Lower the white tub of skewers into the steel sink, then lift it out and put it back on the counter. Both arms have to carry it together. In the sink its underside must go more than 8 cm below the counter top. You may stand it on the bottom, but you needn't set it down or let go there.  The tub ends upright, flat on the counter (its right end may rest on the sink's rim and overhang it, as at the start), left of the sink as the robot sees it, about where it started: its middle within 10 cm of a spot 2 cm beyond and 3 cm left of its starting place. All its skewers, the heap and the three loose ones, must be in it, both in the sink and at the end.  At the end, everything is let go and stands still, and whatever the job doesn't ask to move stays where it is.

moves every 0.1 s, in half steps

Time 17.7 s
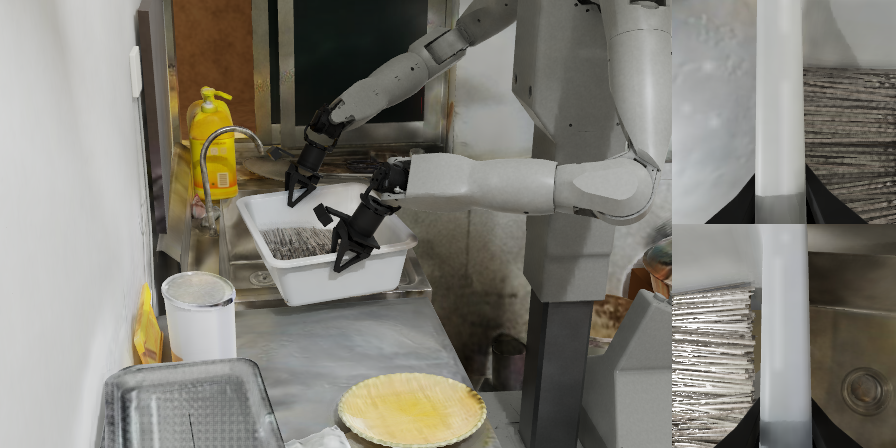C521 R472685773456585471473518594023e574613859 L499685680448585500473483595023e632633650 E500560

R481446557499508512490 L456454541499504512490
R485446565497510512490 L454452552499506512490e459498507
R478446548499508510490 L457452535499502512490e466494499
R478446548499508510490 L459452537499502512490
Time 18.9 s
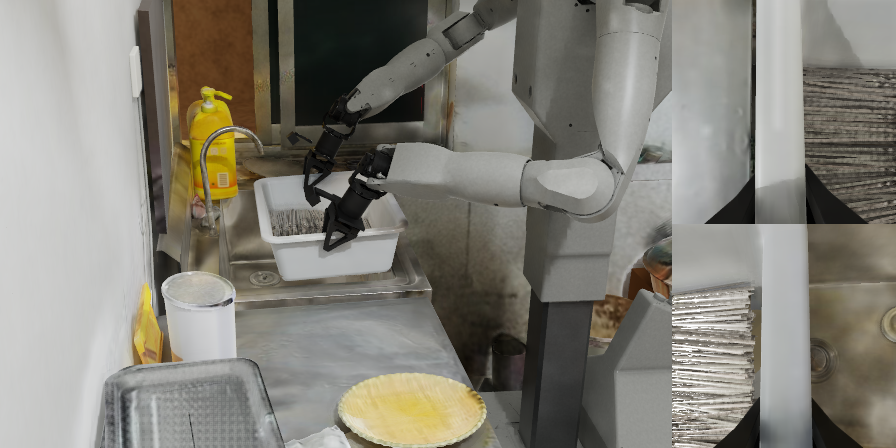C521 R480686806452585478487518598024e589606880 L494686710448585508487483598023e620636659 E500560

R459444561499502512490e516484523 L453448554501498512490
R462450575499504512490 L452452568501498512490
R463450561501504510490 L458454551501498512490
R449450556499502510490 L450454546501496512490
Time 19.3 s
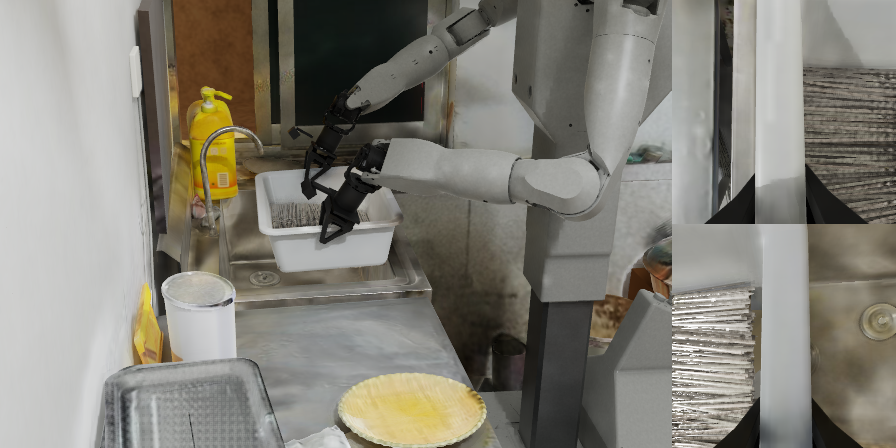C521 R480687817451585479489517598024e593604884 L492686722448585509489483598023e615637666 E500560

R433448557499500512490 L437450553501496512490
R422446570499500512490 L427450560499494512490
R431438553501500512490 L438444543501494514490
R424444546501500514490 L431450536501494514490
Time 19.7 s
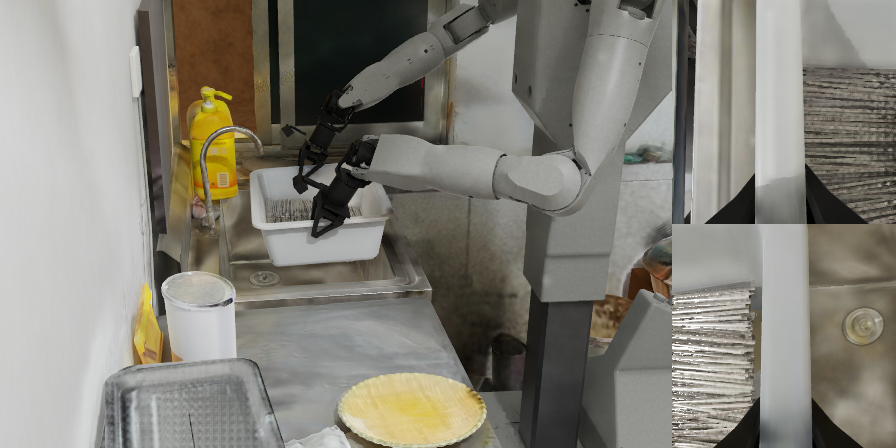C521 R475687828451585479489518598024e592602885 L487687732448585509489483598023e609638675 E500560

R414456541499500512490 L422462540501494512490
R407466553499502510490 L412468545499496512490
R421452540501500512490 L429458532501494512490
R431464534501500512490 L440470527501494514490
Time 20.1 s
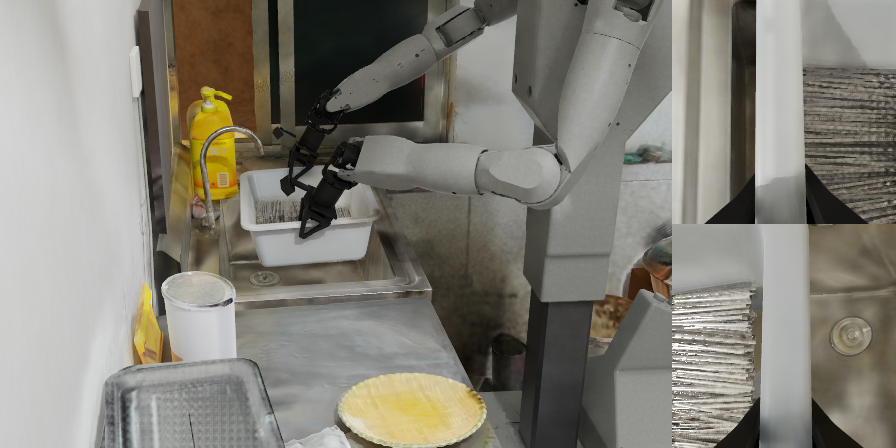C521 R468691835452585479488518598024e588603882 L479691739448585509489483598023e602637682 E500560

R437488533499500512490e482512478 L445492532501494514490
R441510537499502512490e480520470 L445512534501496512490e472496554
R456524526499502510490 L456522518499496510490e480498547
R461526515499502510490 L465526509499494510490
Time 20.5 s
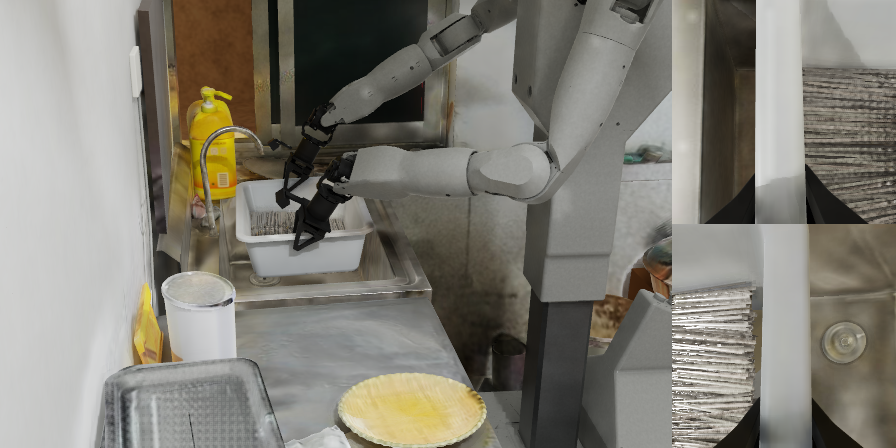C521 R465701839451584478488518598024e586607877 L476700743448585509490483598023e600637689 E500560

R459520507499500510490 L467524505501494510490
R458498501499502510490 L464500499499494510490
R454488502499502512490 L458488499499494512490
R447480506499502514490 L452482500499494514490
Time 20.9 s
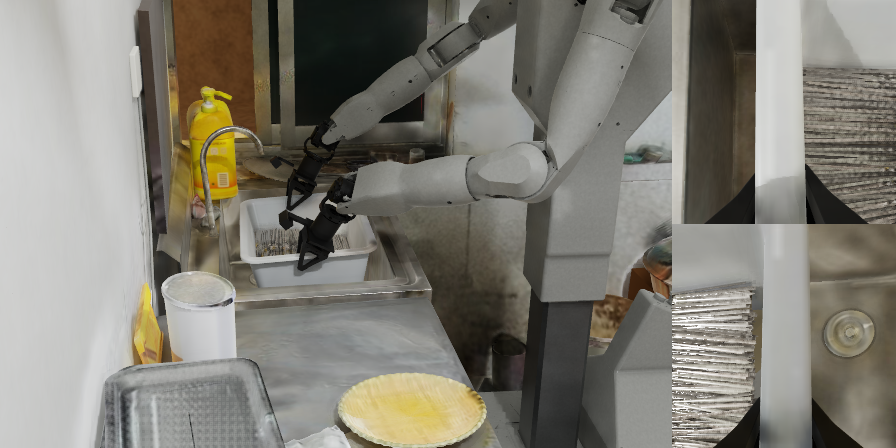C521 R467714839452585479488518598024e584612870 L478714743449586509489483598023e599637691 E500560

R445480510499502514490 L450482502499494516490
R449478508499500512490 L456480500499494514490
R449470508499500512490 L456472500499496514490
R449464508499502512490 L454466500499496514490
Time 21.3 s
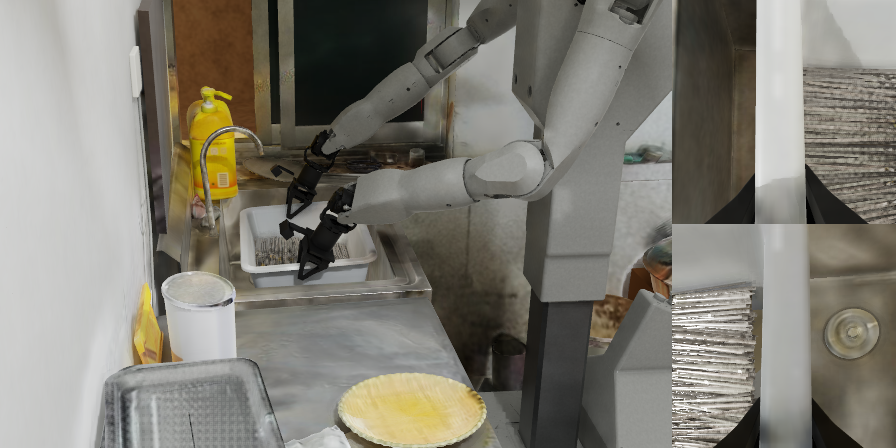C521 R467719839452585479488518598024e583614867 L479719743449585509489483598023e598637692 E500560

R447460510499502512490 L452462502499496514490
R447460510499502514490 L450462502499496514490
R447460512499502514490e489500491 L452464504501494514490
R449462512499500512490 L454466504501494514490e486496519
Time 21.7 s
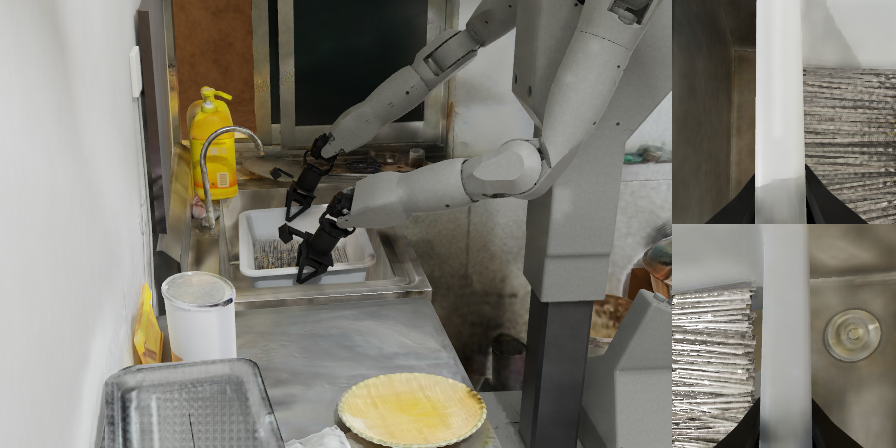C521 R466722839451585479488518598024e582615864 L477721743448585509489483598023e597636694 E500560

R453466510499502512490 L456466502499496512490
R455462510499502510490 L460464503499496512490
R455458508499500510490 L461458505501494512490
R453454508499502512490 L459454505501494512490
